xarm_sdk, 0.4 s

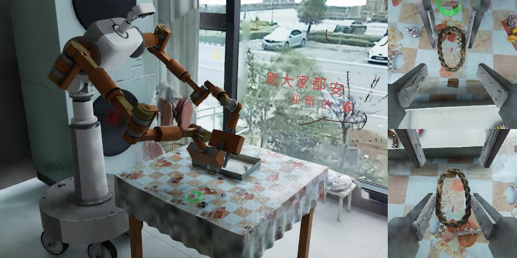R 510 -86 76, 16 50 -85, 95 -30 0, 38. L 524 -38 87, -16 -51 -85, -96 30 0, 56. Camera 999 -1677 881, -32 88 -34, 94 34 0
right.set_servo_cartesian([509.9, -85.6, 75.9, -179.9, -31.8, 72.2])
right.set_gripper_position(389)
left.set_servo_cartesian([524.0, -37.9, 87.3, 180.0, -32.2, -107.2])
left.set_gripper_position(568)

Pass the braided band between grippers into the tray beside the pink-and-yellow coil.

right.set_servo_cartesian([509.3, -85.4, 76.3, -179.9, -31.8, 72.3])
right.set_gripper_position(364)
left.set_servo_cartesian([523.5, -40.3, 82.3, 179.9, -32.2, -107.1])
left.set_gripper_position(566)
